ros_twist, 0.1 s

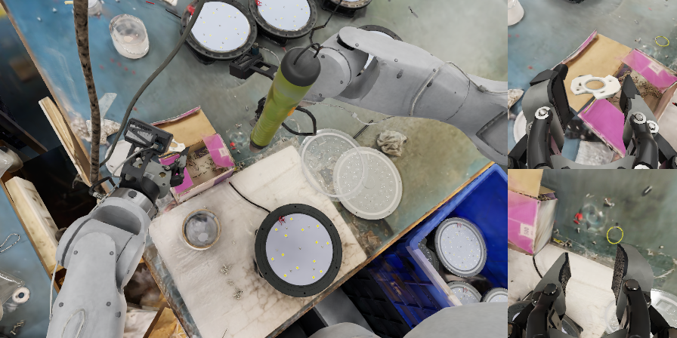R 522 -124 104, 20 26 -94, 29 -94 -20, 44. L 544 80 128, 54 -72 -44, -80 -60 0, 48. Camera 329 166 748, 14 -31 -94, -53 -82 19

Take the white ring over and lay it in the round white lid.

right_twist: {linear: {x: -0.014, y: -0.028, z: -0.025}, angular: {x: -0.14, y: -0.06, z: -0.01}}
right_gripper: {position: 0.042}
left_twist: {linear: {x: -0.007, y: 0.041, z: -0.001}, angular: {x: 0.00, y: 0.00, z: 0.12}}
left_gripper: {position: 0.043}
